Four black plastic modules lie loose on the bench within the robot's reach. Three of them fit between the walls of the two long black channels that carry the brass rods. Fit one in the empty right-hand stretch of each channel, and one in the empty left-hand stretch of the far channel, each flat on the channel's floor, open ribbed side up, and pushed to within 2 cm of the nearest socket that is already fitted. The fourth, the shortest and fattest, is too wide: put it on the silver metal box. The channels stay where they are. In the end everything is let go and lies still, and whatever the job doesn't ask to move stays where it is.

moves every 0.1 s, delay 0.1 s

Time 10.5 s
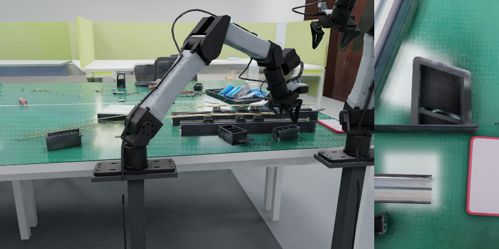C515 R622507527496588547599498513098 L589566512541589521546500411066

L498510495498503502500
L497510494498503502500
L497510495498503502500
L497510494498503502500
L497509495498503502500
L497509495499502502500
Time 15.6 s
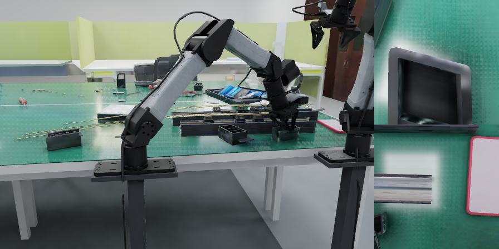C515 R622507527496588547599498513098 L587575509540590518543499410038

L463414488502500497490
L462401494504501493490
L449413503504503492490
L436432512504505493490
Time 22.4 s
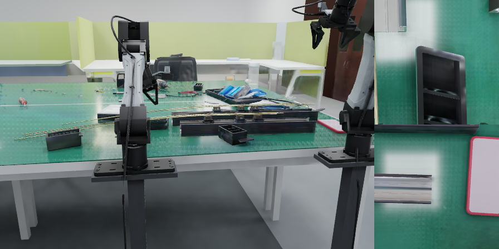C515 R622507527496588547599498513098 L471560545537592488510483402050

L497496503
L497497503
L498497502
L498498502
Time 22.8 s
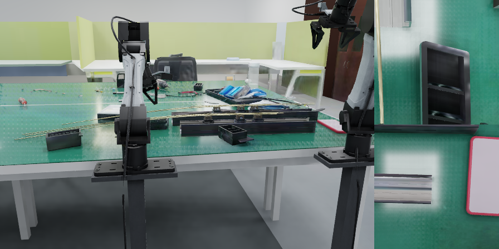C515 R622507527496588547599498513098 L471559546536593489511484402050

hold
hold
hold
L499501500499500500540
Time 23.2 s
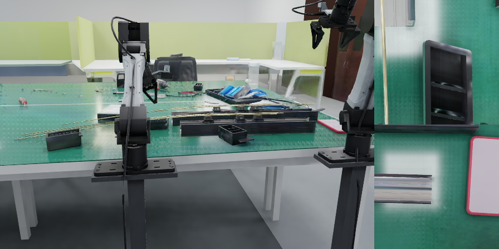C515 R622507527496588547599498513098 L471559546535593489511485402050

L499500500499500500540
L499500500500500500527
L500500500500500500509
hold
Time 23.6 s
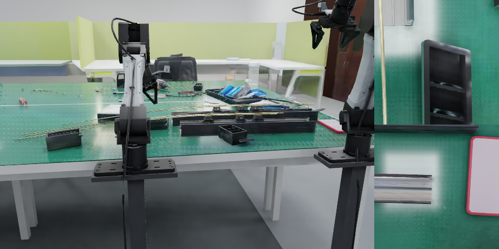C515 R622507527496588547599498513098 L471559546535593488511484402096

hold
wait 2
L500511500
L500522500
L500537497
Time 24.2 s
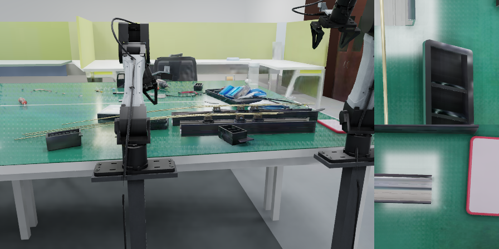C515 R622507527496588547599498513098 L470561547535593489511484402098

L500542494
L501533493
L501523494
L501510496
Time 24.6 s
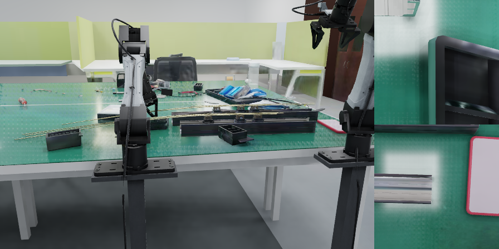C515 R622507527496588547599498513098 L471575546535593487511483402098

L501503497
L499501506505500500500
L498501517510500501500
L498500520511500501500
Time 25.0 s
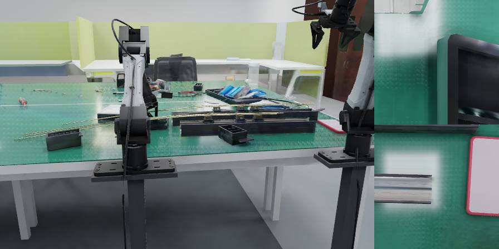C515 R622507527496588547599498513098 L470577548535593491511486402098

L498498520511500501500
L499498512507500501500
L500497504504500501500
L500497500
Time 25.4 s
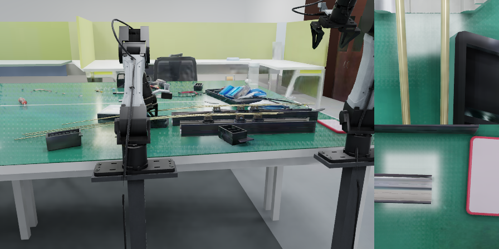C515 R622507527496588547599498513098 L470578554534594500511496401098

L500497499
L500496499
L500496499
L500494499
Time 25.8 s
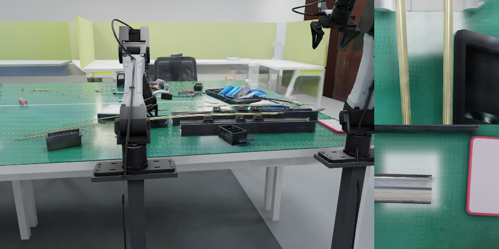C515 R622507527496588547599498513098 L470579554534594500511496401098

L500493500
L500492501
L500492502
L500495501
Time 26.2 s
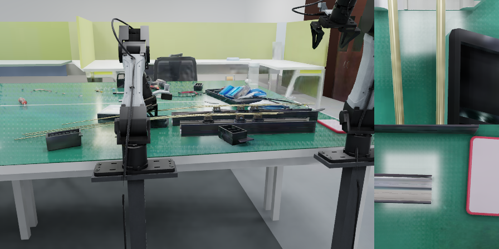C515 R622507527496588547599498513098 L469578554533594501511497401098

hold
hold
L500501500499500499460
L500501500499500499460
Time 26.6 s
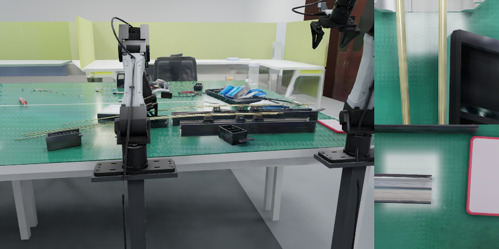C515 R622507527496588547599498513098 L469577554533594502511498401088

L501501500500500499460
L501501501500500500460
L501501500500500500460
L500501500500500500463
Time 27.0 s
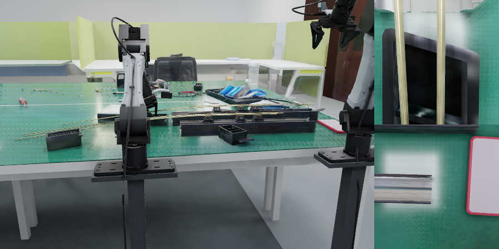C515 R622507527496588547599498513098 L470577554533594501511498401039

L500501500500500500463
L500501500500500500463
L505499502500500496490
L510497503501500493490
L517496504501500492490
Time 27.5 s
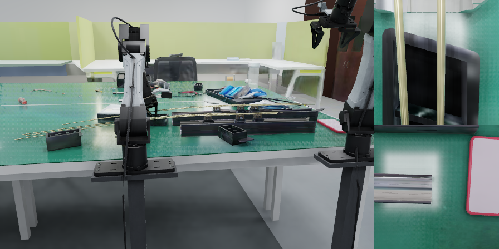C515 R622507527496588547599498513098 L470577554534594502511498401039

L521495505501500491490
L526497506501500494490
L530498506501501496490
L529500505501501499490
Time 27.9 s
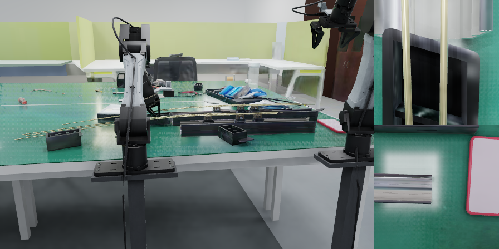C515 R622507527496588547599498513098 L474576555539592502511498401039

L526501504500500501490
L516501502
L508501501
L502501501
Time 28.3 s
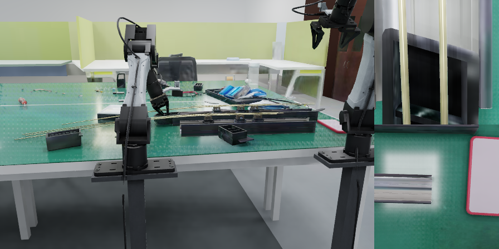C515 R622507527496588547599498513098 L482576556539592502511498401039

hold
hold
hold
hold
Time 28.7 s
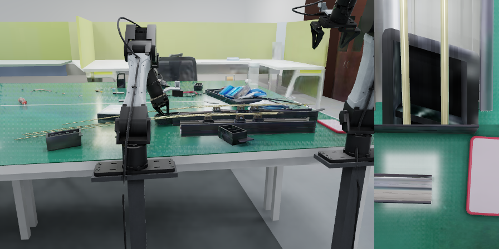C515 R622507527496588547599498513098 L482576556539592502511498401039

hold
hold
hold
L501500501500501500523
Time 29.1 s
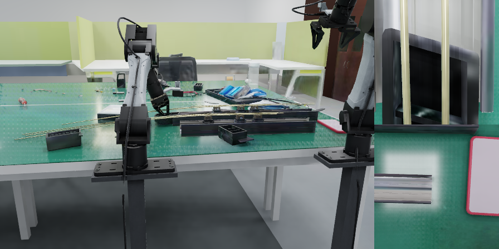C515 R622507527496588547599498513098 L482576556538592502511498401039

L500500501500500500523
L500500501500500500520
hold
hold
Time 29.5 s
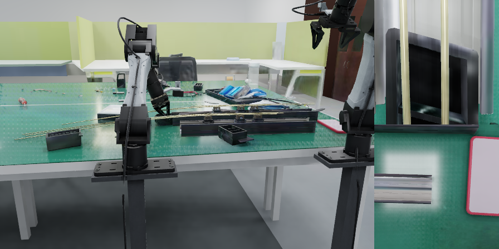C515 R622507527496588547599498513098 L482576556538592502511498401060

hold
L492502499
L485503497
L472503496499500501500
L460504494
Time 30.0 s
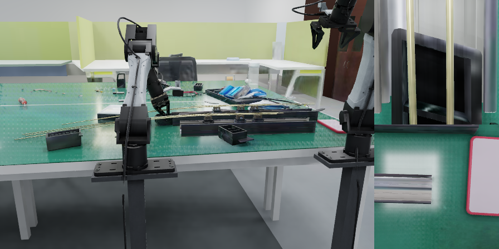C515 R622507527496588547599498513098 L481576556538592503511499401060

L454504493500501502500
L455505493500502503500
L466505493500503503500
L474504494500503502500
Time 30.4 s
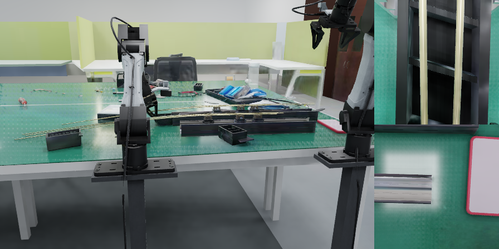C515 R622507527496588547599498513098 L469576555536593504513499401060

L484505495
L489504496
L493504496
L493505496
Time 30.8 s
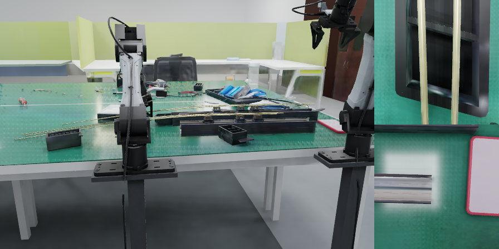C515 R622507527496588547599498513098 L465576555535593505511501401060

L493505496
L494505496
L494505497
L496505498
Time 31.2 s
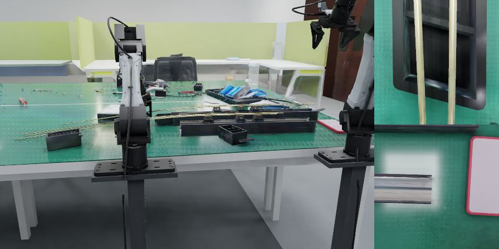C515 R622507527496588547599498513098 L464576555535593504511500401060

L498504498
L500503499
hold
hold
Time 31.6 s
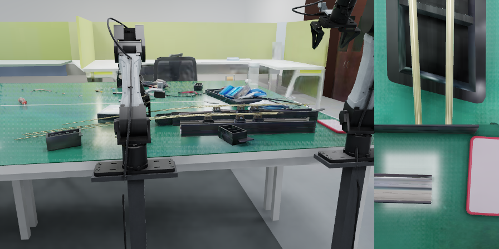C515 R622507527496588547599498513098 L463577554535594503510500401060

L501501499500500500465
L500500499500500500465
L500501499500500500483
hold
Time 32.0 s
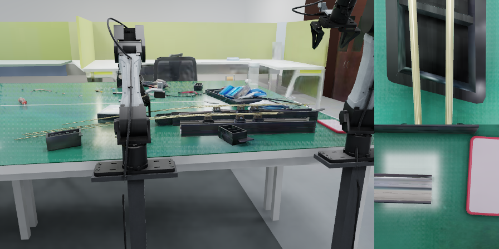C515 R622507527496588547599498513098 L463577554535594503510500401026

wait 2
L508500499
L516500499498500499500
L524500500
L533499501498499498500
L539498503498499497500
L541498503499498496500
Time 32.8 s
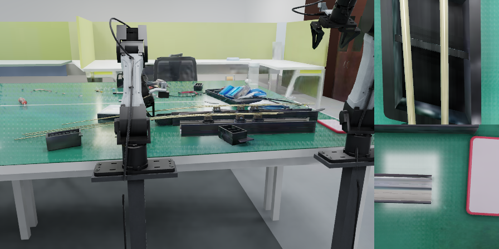C515 R622507527496588547599498513098 L468577554535594502509498400026

L542497505500498494500
L544496504500498493500
L545495503499498493500
L547495502499498493500
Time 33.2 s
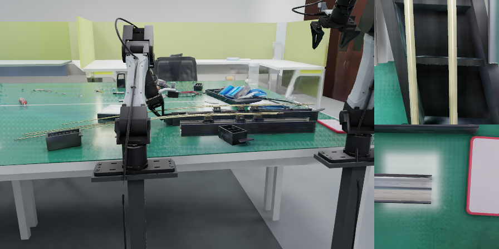C515 R622507527496588547599498513098 L477577556536593503510499400026

L549494502499499492500
L547494502500499492500
L540495502500498493500
L535495503501498494500
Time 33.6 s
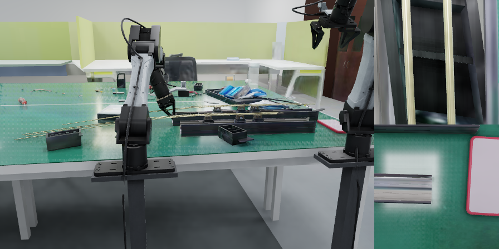C515 R622507527496588547599498513098 L489576557539592503509499400025

L532495502500498495500
L531495501500499495500
L528495501501500495500
L523495501501500495500
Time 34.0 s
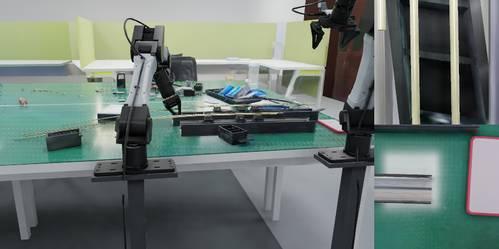C515 R622507527496588547599498513098 L494576558540592504511500401025

L517496500500500495500
L512496499499499496500
L511496499500499496500
L511496499500499496500
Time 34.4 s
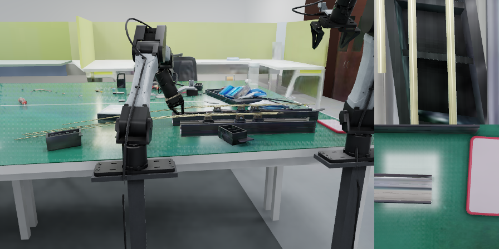C515 R622507527496588547599498513098 L497576558541591505511500401025

L510497499
L508496499
L506497499
L503497499
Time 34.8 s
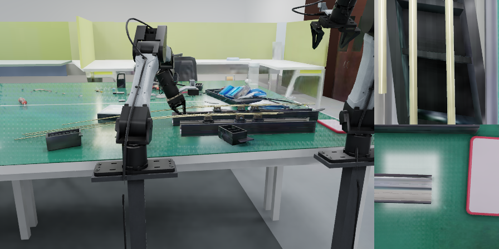C515 R622507527496588547599498513098 L499576558544590504511499401025

L500498500
L498497500
L498497500
L498497500
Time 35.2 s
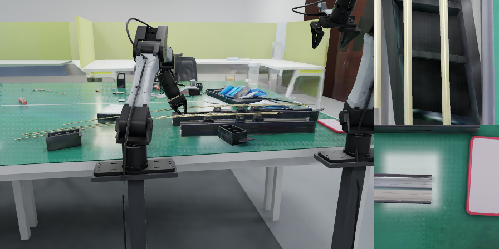C515 R622507527496588547599498513098 L500576558545589504511499401025

L499496501
L499496502
L498496502
L499496502
L499496502
L499496502
L499496502
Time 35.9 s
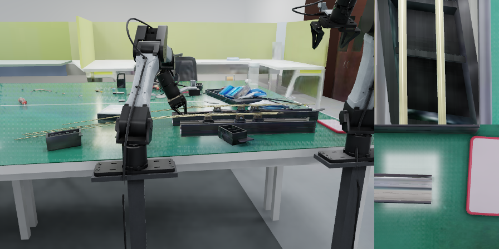C515 R622507527496588547599498513098 L500576557545589504511499401025

L499498501
L499499501
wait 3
L495491500500500501508
L492481500500500501508
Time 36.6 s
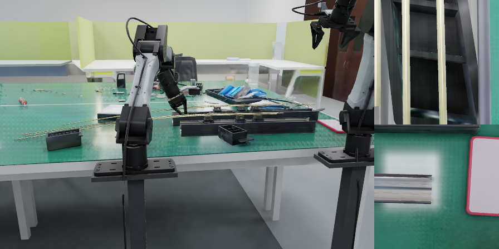C515 R622507527496588547599498513098 L500575557545589504511499401027

L486464501
L482451502
L481449504504501500500
L485455506505501500500
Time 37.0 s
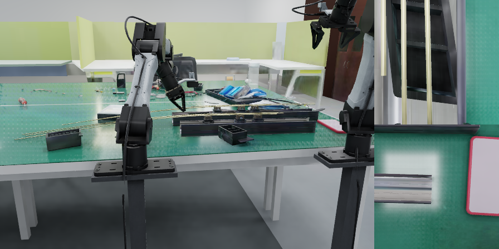C515 R622507527496588547599498513098 L497566556544590501512496401033

L499468497504493500500
L510479487503486500500
L524487467499470501500
L536493453495458501500
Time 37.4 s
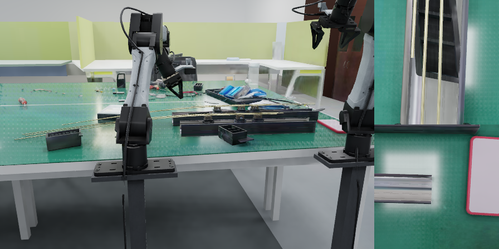C515 R622507527496588547599498513098 L496554555544589513520504402033

L544500442490448500500
L542505441489441499500
L536510444488435500500
L533512446489432500500
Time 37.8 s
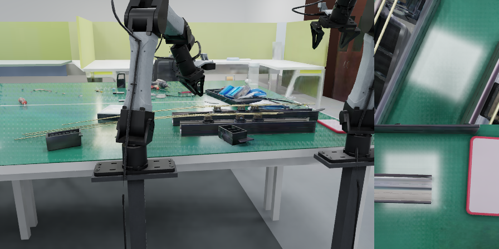C515 R622507527496588547599498513098 L514549536537588529557503418033

L530511450492430501500
L528509453496428502500
L525508455497428502500
L526504460501429502500
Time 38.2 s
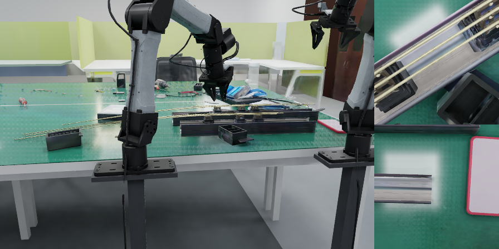C515 R622507527496588547599498513098 L530551514516593533592498462033

L528501474505436501500
L526503480507443500500
L518505490507455500500
L514505495507465500500
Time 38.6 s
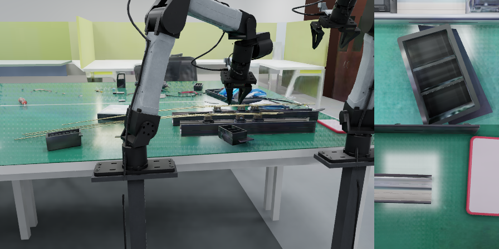C515 R622507527496588547599498513098 L539550500494594534599501516033

L507506502506477501500
L503507505505486502500
L500508507504493504500
L499508507503496505500
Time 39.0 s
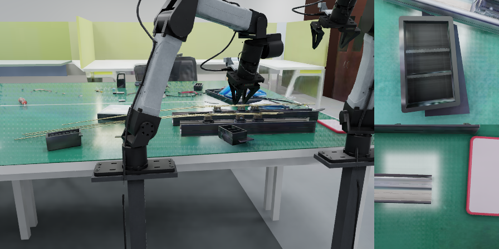C515 R622507527496588547599498513098 L542549498490593535593496538033

L499509506502498506500
L500509506502499506500
L499508504501500505500
L499504502501500503500
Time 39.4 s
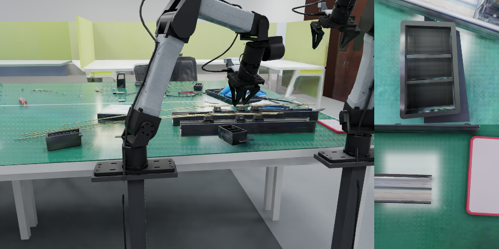C515 R622507527496588547599498513098 L542550499486592536592498540033

hold
hold
hold
hold
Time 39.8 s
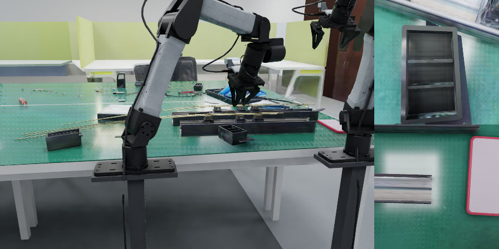C515 R622507527496588547599498513098 L542551500485592537592499540033

hold
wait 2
L498510504503500502540
L496520509507500503540
L489538515512500507540
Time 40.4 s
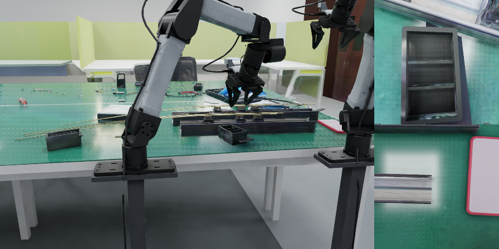C515 R622507527496588547599498513098 L542551501485591538592498540063

L481553517516500511527
L480555514513500512515
L480552509509500512500
L485540504505500508500
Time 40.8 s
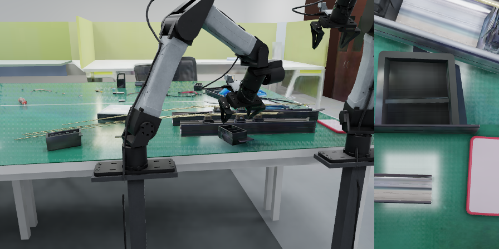C515 R622507527496588547599498513098 L541567506481584551592497540098

L487531501503500506500
L490519499501501504500
L491511498500501503500
L492507498500501503500
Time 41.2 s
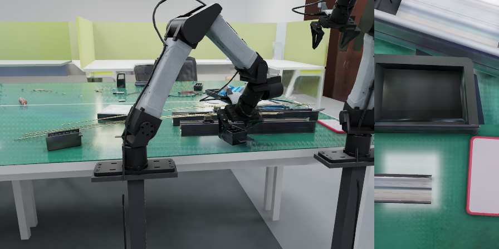C515 R622507527496588547599498513098 L539575507478581554592498540098

L492507498
L492507498
L493507497
L494504498
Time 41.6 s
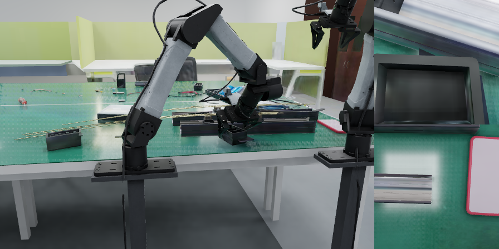C515 R622507527496588547599498513098 L538576507477581554592499540098

L497502499
hold
hold
hold
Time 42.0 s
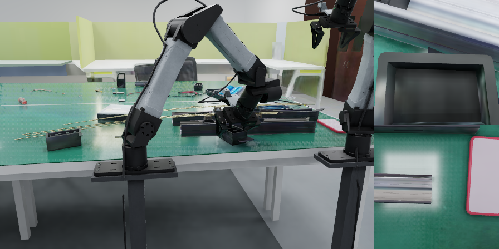C515 R622507527496588547599498513098 L537577506476581554592501540098

hold
L500499500500500500460
L500499500500500500460
L500499500500500500460
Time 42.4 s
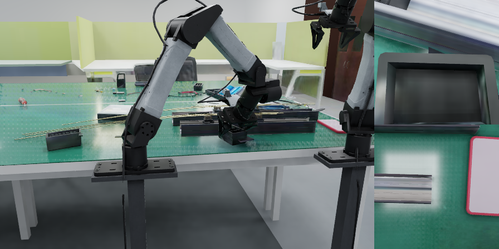C515 R622507527496588547599498513098 L537577506476581554592501539068

L500499500500499500460
L500499500500499500460
L500499500500499500460
L501499501500499499460
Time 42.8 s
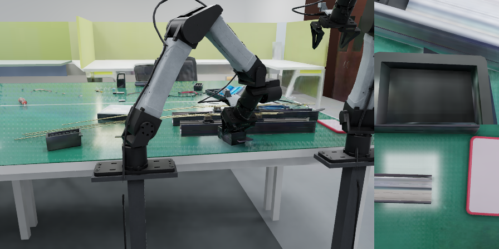C515 R622507527496588547599498513098 L537577507476581554592501539054

L504491495
L507482489
L514463477
L524444470502499495490
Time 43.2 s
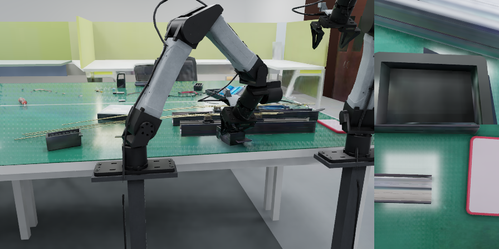C515 R622507527496588547599498513098 L536576503472581552592507539054

L530430470505499491490
L530423470506497488490
L516430482506497487490
L504440492505496487490
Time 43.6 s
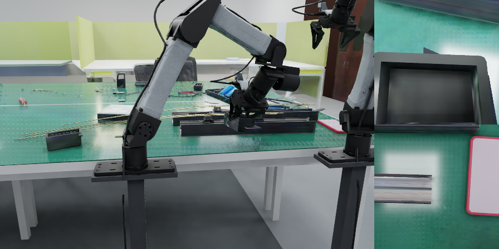C515 R622507527496588547599498513098 L541559491470580553593511536054

L480456512503497490490
L465466527503499491490
L447480542502501495490
L436490548500503499490
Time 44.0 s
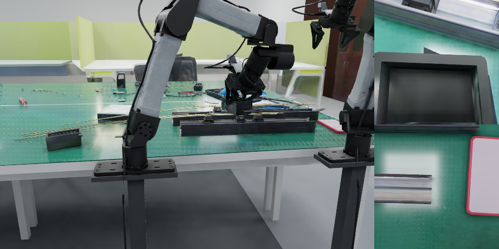C515 R622507527496588547599498513098 L536547495477580555592500539054

L433497549499506502490
L434499547498508503490
L436500545497509504490
L437500544497510504490
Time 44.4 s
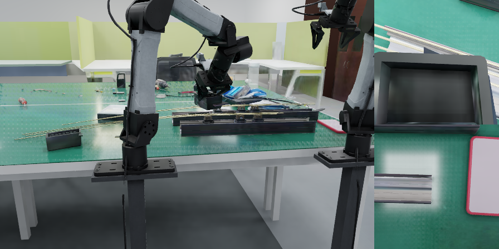C515 R622507527496588547599498513098 L514548513477580556591497542054

L439501544497511503490
L440501544497512502490
L442500544497512502490
L443501544498512501490
